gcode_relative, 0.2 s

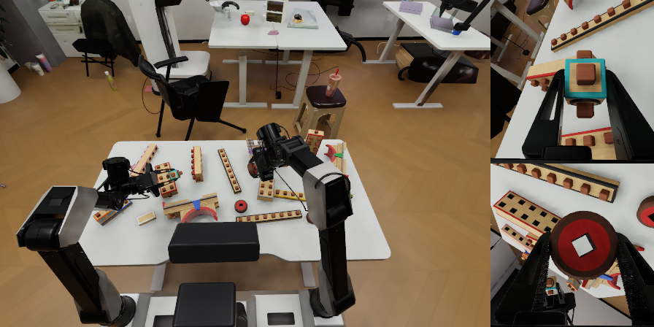R 406 -112 153, 34 40 -85, -85 -25 -46, 52. L 396 185 143, 49 -83 -27, -77 -26 -58, 31. Camera -86 -54 804, 62 -4 -78, -4 -100 1

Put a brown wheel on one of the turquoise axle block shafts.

T1 G91 G1 X-6.6 Y18.4 Z8.6 A4.6 B1.6 C-2.0 S10.2
T2 G91 G1 X-4.5 Y-26.1 Z6.4 A0.7 B-2.7 C-2.7 S0.0
